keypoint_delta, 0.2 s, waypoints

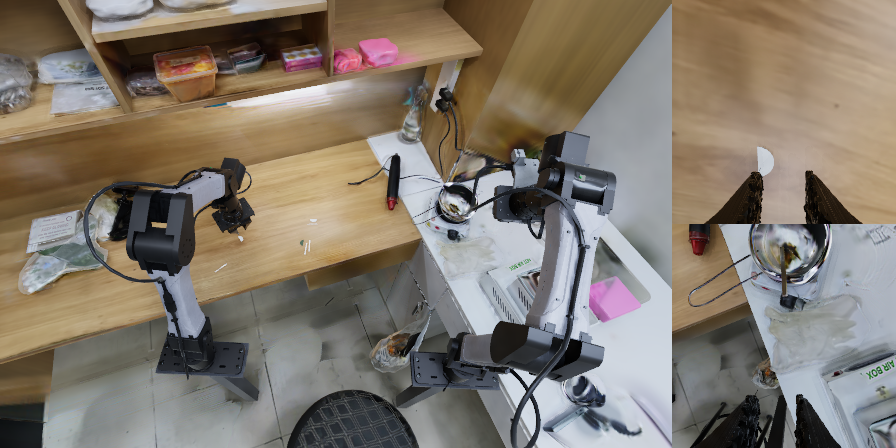R 371 595 431, 1 89 47, 100 3 -6, 20. L -265 875 553, 0 100 8, 82 -5 58, 23. Camera 917, 2 84 55, 100 -3 0

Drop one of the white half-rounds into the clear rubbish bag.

R500500500505500500496500500 L501500499505500502498500497
